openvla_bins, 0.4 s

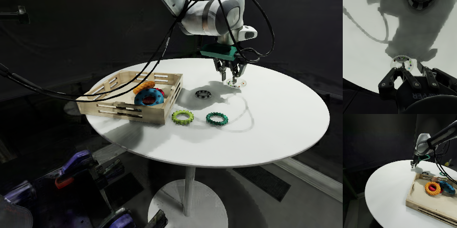R 250 -148 744, 20 74 64, -66 -38 64, 48. Camera 291, -2 -85 -53

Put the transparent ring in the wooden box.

128 128 128 128 128 128 139
